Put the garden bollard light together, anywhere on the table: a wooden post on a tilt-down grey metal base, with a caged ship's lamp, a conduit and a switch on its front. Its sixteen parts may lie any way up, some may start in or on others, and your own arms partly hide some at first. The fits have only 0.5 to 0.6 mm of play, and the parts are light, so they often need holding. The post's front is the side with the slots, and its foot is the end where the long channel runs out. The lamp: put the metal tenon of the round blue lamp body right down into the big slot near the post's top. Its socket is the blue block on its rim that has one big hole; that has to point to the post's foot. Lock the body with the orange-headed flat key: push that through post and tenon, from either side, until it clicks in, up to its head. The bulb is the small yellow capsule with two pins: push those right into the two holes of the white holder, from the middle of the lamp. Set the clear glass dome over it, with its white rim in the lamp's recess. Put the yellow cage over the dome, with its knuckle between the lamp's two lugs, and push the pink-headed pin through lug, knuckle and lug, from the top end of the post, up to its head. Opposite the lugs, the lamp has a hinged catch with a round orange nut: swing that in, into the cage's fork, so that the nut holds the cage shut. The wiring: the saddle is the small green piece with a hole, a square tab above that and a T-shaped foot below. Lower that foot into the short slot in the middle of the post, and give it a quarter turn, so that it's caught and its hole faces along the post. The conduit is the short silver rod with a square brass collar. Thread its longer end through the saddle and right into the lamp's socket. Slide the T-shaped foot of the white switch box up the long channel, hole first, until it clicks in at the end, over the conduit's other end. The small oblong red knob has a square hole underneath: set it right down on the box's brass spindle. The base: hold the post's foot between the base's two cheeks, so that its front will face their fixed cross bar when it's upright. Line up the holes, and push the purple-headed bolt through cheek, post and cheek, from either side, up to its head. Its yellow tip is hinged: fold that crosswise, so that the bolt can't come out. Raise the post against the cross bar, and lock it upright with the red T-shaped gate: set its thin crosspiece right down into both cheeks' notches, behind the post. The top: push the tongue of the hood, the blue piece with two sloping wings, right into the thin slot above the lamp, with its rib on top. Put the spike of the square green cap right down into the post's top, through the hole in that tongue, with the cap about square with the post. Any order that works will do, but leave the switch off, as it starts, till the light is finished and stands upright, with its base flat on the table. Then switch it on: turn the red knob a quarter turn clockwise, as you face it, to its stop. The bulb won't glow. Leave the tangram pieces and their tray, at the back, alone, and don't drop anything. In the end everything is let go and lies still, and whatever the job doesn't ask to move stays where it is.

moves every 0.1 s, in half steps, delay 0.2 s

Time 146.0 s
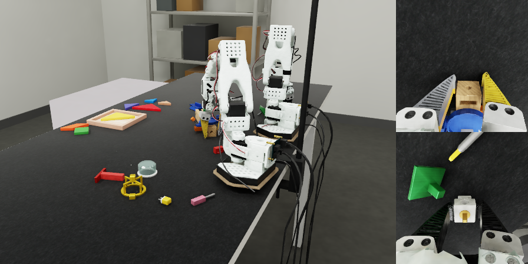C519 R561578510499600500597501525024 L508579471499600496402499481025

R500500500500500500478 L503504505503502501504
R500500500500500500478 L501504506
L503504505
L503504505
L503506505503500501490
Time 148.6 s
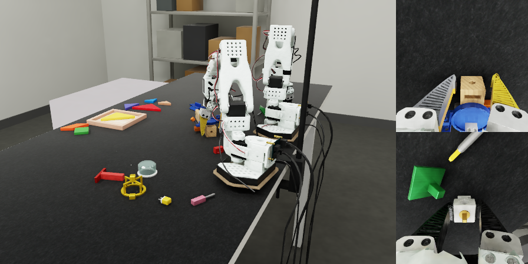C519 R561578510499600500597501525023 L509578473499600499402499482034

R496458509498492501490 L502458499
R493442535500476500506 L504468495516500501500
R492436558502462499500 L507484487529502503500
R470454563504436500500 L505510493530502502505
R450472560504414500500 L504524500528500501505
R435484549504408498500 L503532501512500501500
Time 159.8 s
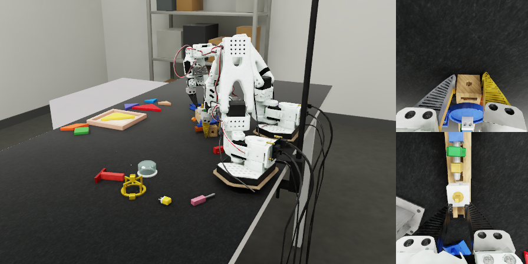C519 R500572506510599490402508482008 L509578473495597525402500481025

R503508476496496493500 L501504497
R506510477494498492500 L501504497498500501490
R503508480494496492500 L501506497497500499504
R502508483495496494500 L501504497
R502506486497498495500 L503504496
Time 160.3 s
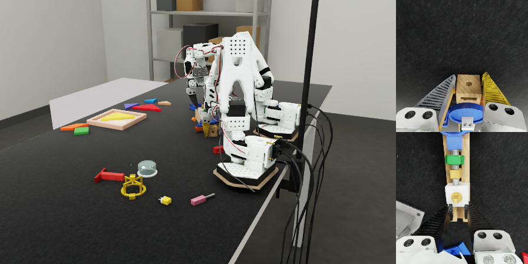C519 R500572504510599490402508482008 L509578473495597525402500481025

R502504486497498495500 L501504497
R502506486495498494500 L501504497
R502506486495498494500 L501504497
R500502491 L501506497
R500504496 L501504497
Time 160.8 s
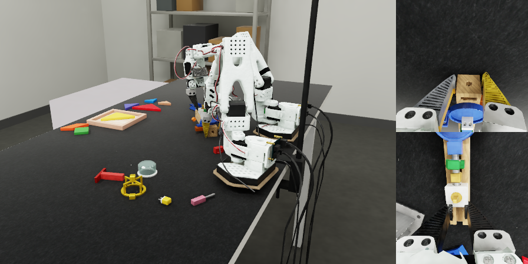C519 R501572502512599489402510480008 L509578473495597525402500481025

R502504495 L503504496
R500502496 L501504497
R500502496 L501504497
L501504497
L503506496
L500500500500500500514
L499494503503500501511
L498484513509498500507
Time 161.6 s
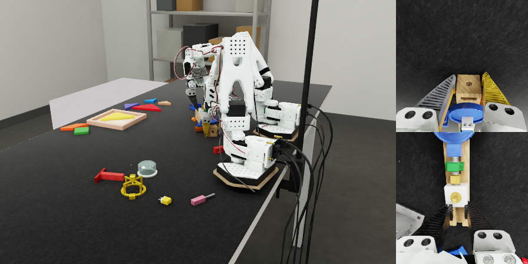C519 R500573502512599489402510480008 L509579473496597524402500481026

R501498506 L498482517512498501500
R501498506 L496482518512498501500
R501498506 L494484514509498500500
R500498504 L495484512509498500500
L494484514510498502500
L494484514510498502500
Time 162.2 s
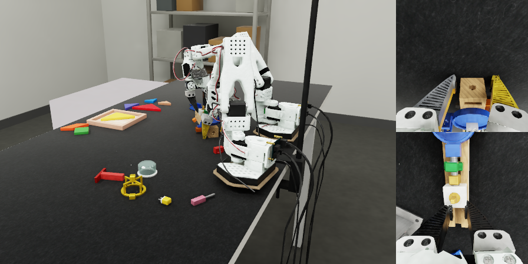C519 R500573501513598488403511479008 L510580473496597522401500483034

L494484514510498502500
L495486512509498500500
L497490508507498501500
L498492505
L498496501
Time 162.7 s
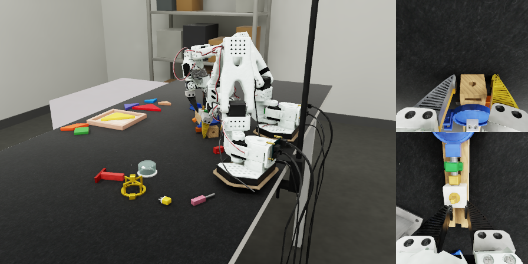C519 R500573501513598488403511479008 L510579474496597524401500483034

hold
hold
hold
R499490512501500502500 L496482488498500501500
R499480523502500504500 L492464480496500500500
R497476524503500505500 L456466467490490503500
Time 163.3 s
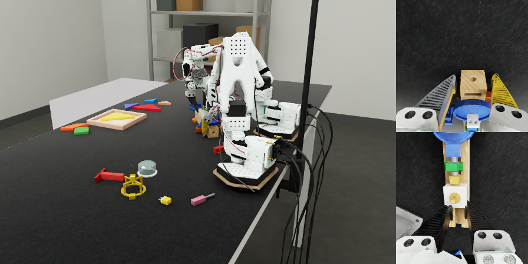C519 R501573501515598487403512479008 L510576475496596529401501483034

R496480518 L421474460491480505500
R495490512 L412480449488478504491
R497496506 L416484438488478502491
L423486430489478501494
L429486424488476499500
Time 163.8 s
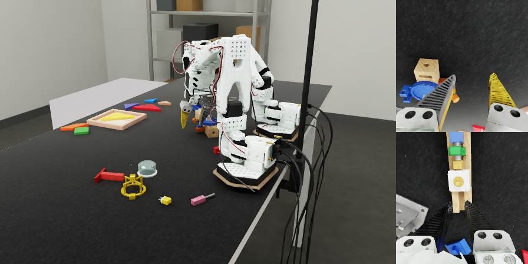C519 R500569505513598487402511482008 L491569464488597521406496466028

R497496504 L438488415487476498500
R497498504 L444490410489476497500
R499498503 L461494403487476493500
L473500397487476489500
L483504394490474489500
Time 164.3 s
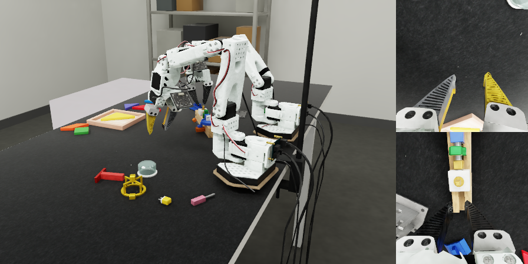C519 R500569505513598487402511481008 L474566442484598509416491447027

L493506395492474488500
L506510395494474488500
L514512396497474490500
L530520401498474488500
L541526405502474486500
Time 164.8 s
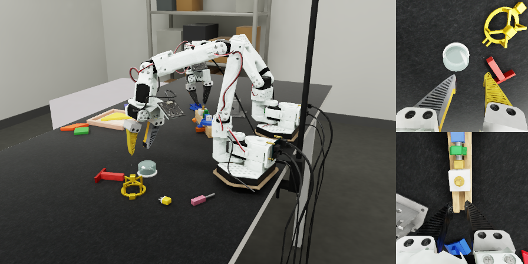C519 R500569505513598487402511481008 L471567414488599500430492429027

L543524419502476487500
L544524432503478492500
L538524456503486494500
L527518470503490496500
L512512485
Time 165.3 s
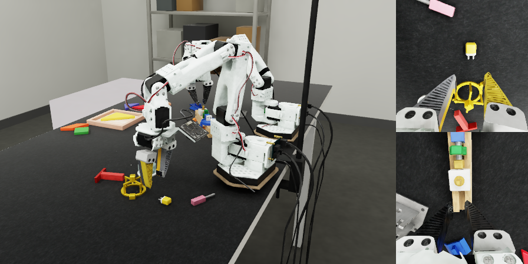C519 R500569505513598488402511481008 L482572394499600500446500416027

L503508494
L499506498
L499504498
L499504498
L499504498
L499504498
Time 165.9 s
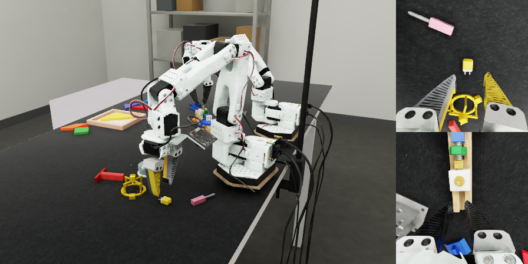C519 R501569505513598487402511481008 L484573392500600500448501415027

hold
hold
hold
L510506493
L519512488497500504500
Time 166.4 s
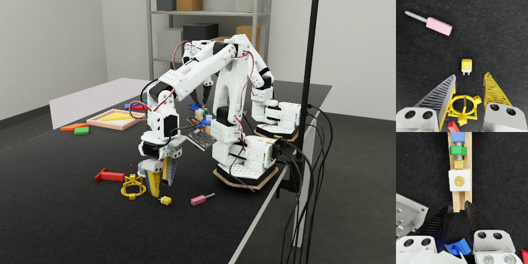C519 R501569505513598487402511481008 L484574392500600500448500415027

L515518494498498501500
L507520501502500499500
L500518500
L502518499
L495510494498500501500
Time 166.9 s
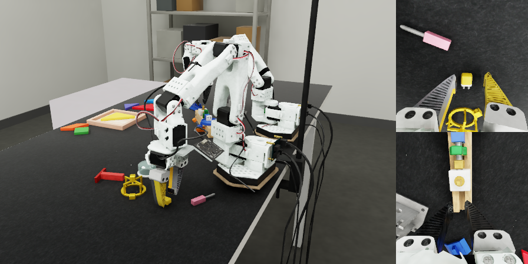C519 R501569505513598487402511481008 L486578391500600500447500415027

L490504489499500503500
L492500493
hold
hold
hold
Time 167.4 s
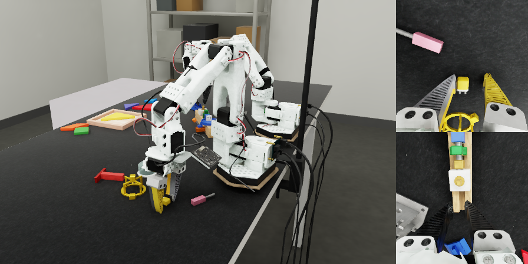C519 R501569505513598487402511481008 L485580389499600500447499415027

L500500500500500500473
L500500500500500500473
L500502500500500500485
L501500502500500500489
L501500502500500500489
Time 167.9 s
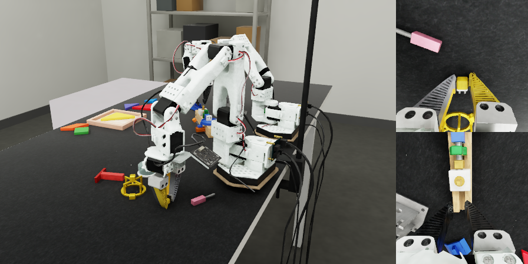C519 R501569505513598487402511481008 L485579389499600499447499415011

L500500500500500500489
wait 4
R500500504506522503492 L489480510500502500490
R497498508514544506492 L479458520500508500490
R498496514518566509500 L460450548500518500490
R501498515517580511500 L448456574503522496490
R506498515516586514500 L450464591500526496490
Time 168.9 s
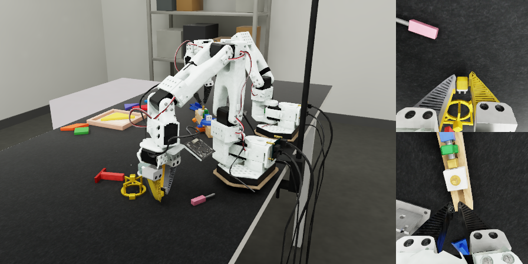C519 R500569506507600493401508509000 L480574393496600498442496419011

R506496512514588513500 L459470598500526496490
R506496512511586517500 L477482607501526493490
R507498514510586520500 L486488608499526494490
R508498512508586523500 L505494610498526492490
R508498512504586525500 L514494610499524494490
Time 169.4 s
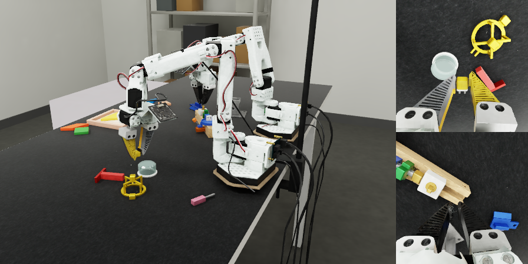C519 R501569510494600505433492573000 L468568417494600500425495434011

R507500510503576523500 L528496607496524493490
R508502507501568524500 L538498604496524493490
R505516502498542514500 L552498597495524496490
R504528500498516505500 L561498592495522496490
R504524498498508501500 L573498584495522496490
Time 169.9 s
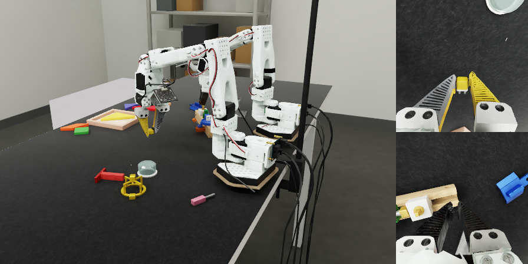C519 R503569512481597517497482598000 L473567447495600503412497452011

R504520495496504497500 L581498577494522497490
R504514495495502496500 L589498567494522497490
R509514491492502493500 L593500558494522497490
R509514491492502493500 L591500545492518497490
R510516488492502493500 L588504535493516499490
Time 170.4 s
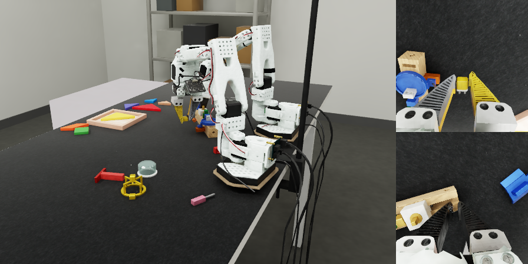C519 R503572512481596518502482598000 L495568472497600504404498473011

R507514492493502495500 L552514527496510500490
R507514492493502495500 L517522520497504499490
R507514492493502495500 L504514507
R507514492493502495500 L501508497495496498490
R509516491493502495500 L503508492492496497490
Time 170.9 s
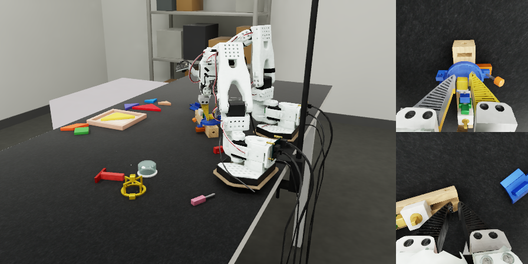C519 R504572512481596518502482598000 L506570480498600505402499483011

R508516489493502495500 L503508492493498499490
R507512492493502495500 L501508493493498499490
R505512493495500496500 L500508491493498499490
R505510493495500496500 L502508495493498499490
R506510495495500496500 L502508495493498499490
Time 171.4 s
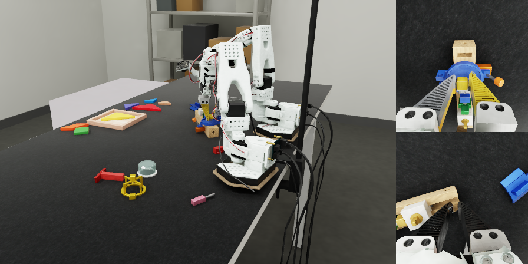C519 R504573512481596518502482598000 L506570480498600505402499482011

R504508495 L501506497
R504508495 L502508495
R503508494 L502508495
R504508495 L497506490496494500490
R504508495 L493504486497490499490
R504508495 L496504488497494499490
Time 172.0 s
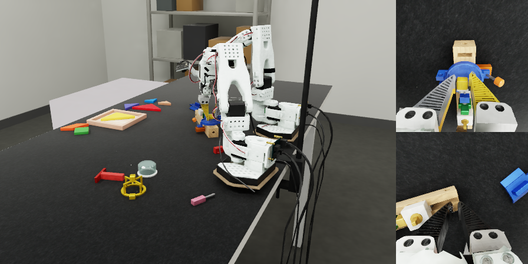C519 R504573512481596518503482598000 L506570480498600504402499481011

R504508495 L498504492
R504508495 L499504494
R504508495 L499502494
R503508494 L496504493
R503508494 L497504495
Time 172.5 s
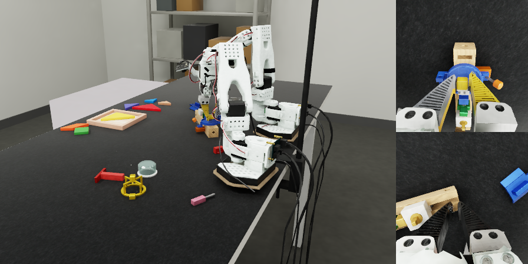C519 R504573512481596518503482598000 L506570479498600503402499479011

R504508495 L498502496
R503508494 L498502496
R504508495 L498502496
R504508495 L498502496
R504508495
R505508493
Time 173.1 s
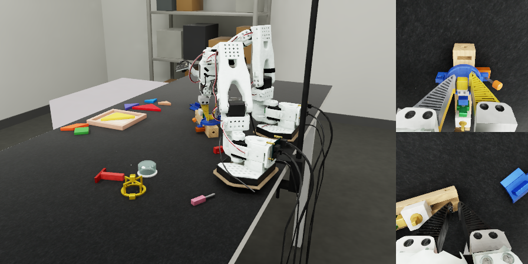C519 R504573512481596518503482598000 L506570478498600503402499479011

R503508494
R504508495 L502504495496500500490
R504508495 L503508489492500497490
R504508495 L502506490493500499490
R504508495 L503506492493502499490
R504508495 L503506492493500499490
R504508495 L501506493
R503508494 L501506493
R503508494 L503506494
R503508494 L502504495
R504508495 L500504496
R504508495 L501504497
R504508495
R504508495
R504508495
R504508495 L499502503502502499490
R505508493 L498502505504504500490
R503508494
R504508495
R504508495
R504508495
R504508495
R504508495
R504508495
R503508494
R503508494 L498500505
R504508495 L497500511
R504508495 L498498513498500501490
R504508495 L500500500
R504508495 L500500500500500500490
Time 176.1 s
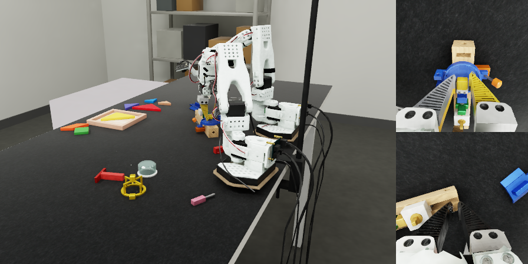C519 R504573512481596518503482598000 L506570479498600503402499478011

R504508495 L501496497
R504508495
R504508495
R504508495 L505490504507502501490
R503508494 L508484507513502502490
R504508495 L507484501508502503490
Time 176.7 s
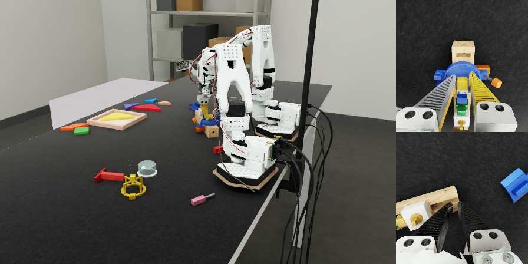C519 R504573512481596518503482598000 L506570479498600502402499478011

R504508495 L506488503507502501490
R503508494 L502478517514502502490
R503508494 L501480515513502502490
R503508494 L502480517513502502490
R504508495 L502480517513502502490
R506510495 L501480515513502502490
R504508495 L502480517513502502490
R504508495 L501482515510500502490
R503508494 L501484511510500502490
R504508495 L502488508507502501490
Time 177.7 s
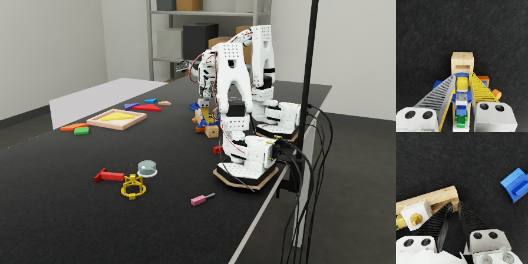C519 R504573512481596518503482598000 L506571477499600499402499478011

R504508495 L501490506
R504508495 L500492504
R504508495 L501494502
R504508495
R503508494
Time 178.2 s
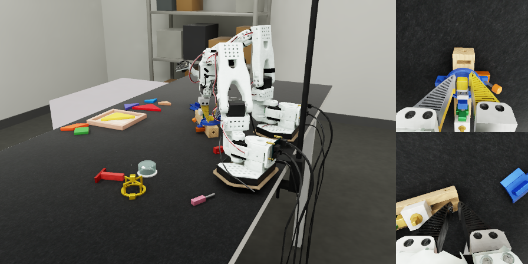C519 R504573512481596518503482598000 L506570478499600501402499478011

R503508494
R504508495 L496506500497500499490
R504508495 L491508500496500500490
R504508495 L489512497493498499490
R504508495 L493510499
R503508494 L494508501
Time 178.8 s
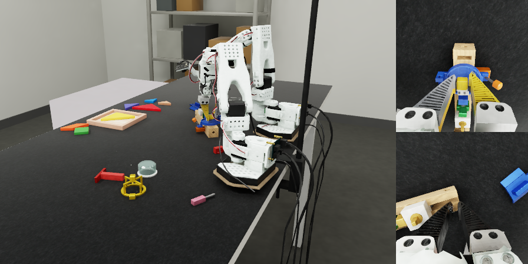C519 R504573512481596518503482598000 L506570479498600503402499478011

R504508495 L494508501
R505508493 L500500500500500500490
R503508494 L500500500
R504508495
R504508495 L499504498
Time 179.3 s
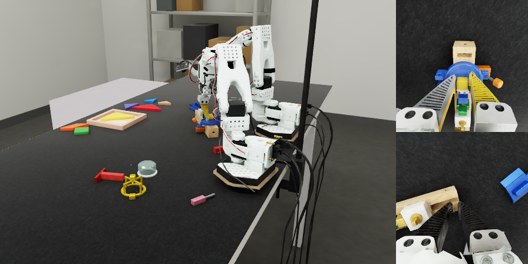C519 R504573512481596518503482598000 L506570479499600501402499478011

R504508495
R503508494 L501502493
R504508495 L503500489500500500490
R504508495 L504500491
R504508495
R503508494 L500500504
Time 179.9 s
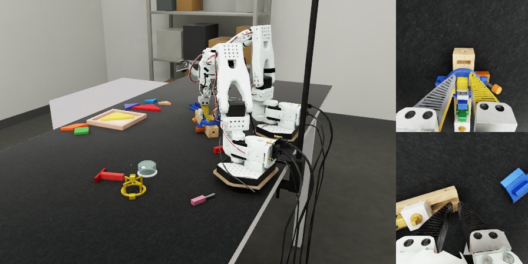C519 R504573512481596518503482598000 L506570477499600498402499478011

R504508495 L498502505503500501490
R504508495 L498500505
R504508495 L500500504
R504508495
R503508494
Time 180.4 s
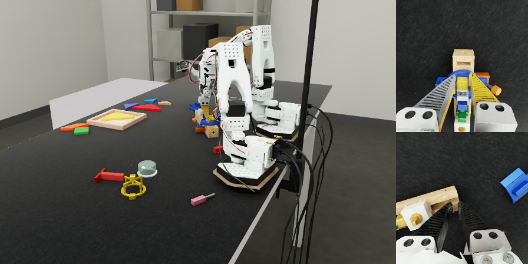C519 R504573512481596518503482598000 L506570477499600499402499478011

R504508495
R503508494
R503508494
R504508495
R504508495 L494504501497498499490
R503508494 L491510500
R503508494 L494510497493498499490
R504508495 L500500500500500500490
R504508495
R503508494
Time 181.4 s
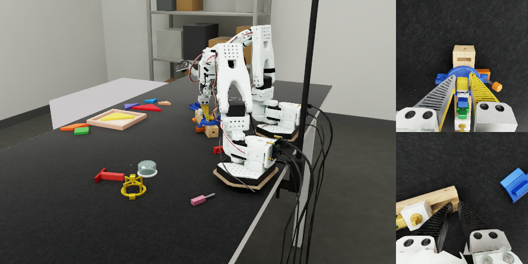C519 R504573512481596518503482598000 L506570478499600500402499478011

R503508494
R504508495 L499502494
R503508494 L499502489500498500490
R503508494 L498504488500498500490
R504508495 L496502493502502499490
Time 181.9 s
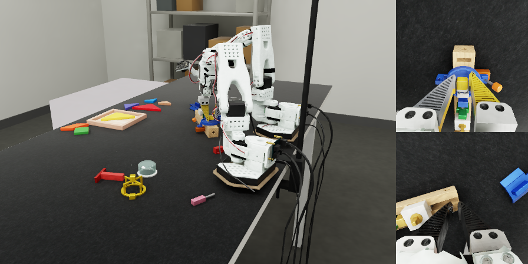C519 R504573512481596518503482598000 L506571477499600499402499478011

R504508495 L497504495
R503508494 L499502498497500499490
R503508494 L499500498
R504508495
R504508495 L499500494
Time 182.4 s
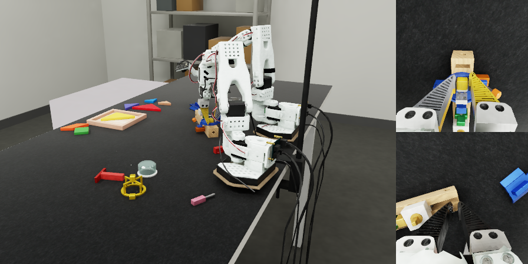C519 R504573512481596518503482598000 L506571477499600502402499478011

R503508494 L499500494
R503508494 L499502494
R503508494 L500500496
R504508495 L500500496
R505508493
R503508494
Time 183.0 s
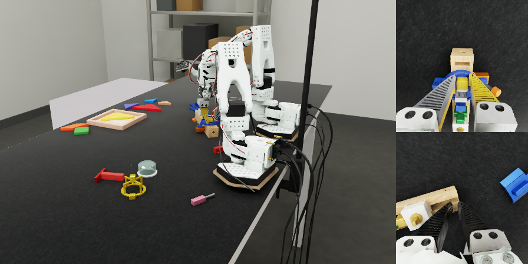C519 R504573512481596518503482598000 L506571477498600502403499478011

R503508494 L504498500496498500490
R503508494 L510498502493498499490
R503508494 L511500499493500499490
R506508495 L505500497
R503508494 L504498500
R503508494 L504498503
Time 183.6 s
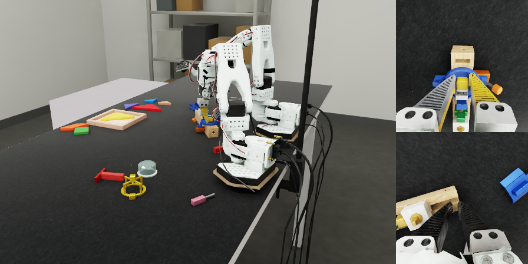C519 R504573512481596518503482598000 L506571478499600502403499478011

R503508494 L500496500
R504508495 L495494498500502500490
R503508494 L496494497
R503508494 L499500498
R503508494 L497502499
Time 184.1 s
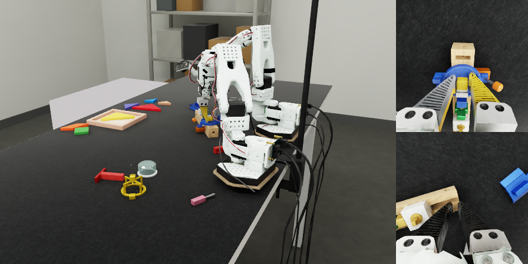C519 R504573512481596518503482598000 L506571479499600501403499478011

R503508494 L503502501
R503508494 L509504500
R504508495 L508502503
R504508495 L507498501
R503508494 L506496499
R503508494 L502492499502500499490
R504508495 L498488501
R505508493 L496490502
R503508494 L498496501
R503508494 L501500502
R504508495 L501502497497500499490
R505510493495500496500 L500502496495500498490
R503508494 L501500497
R503508494 L500498500
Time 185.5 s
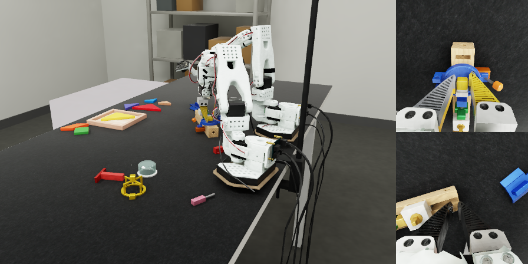C519 R504573512481596518503482598000 L505571479499600501403499478011

R503508494 L500496504500500500490
R503508494 L498492510505500502490
R504508495 L500494509505500502490
R503508494 L501494506
R505508493 L499494507
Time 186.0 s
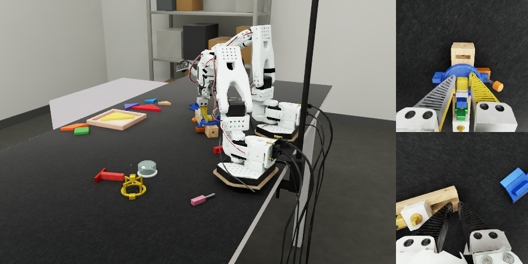C519 R504573512481596518503482598000 L505571479499600499403499478011

R503508494 L501496506
R504508495 L499494507
R504508495 L499494507
R505510493 L501496506
R503508494 L500496504
R504508495
R503508494
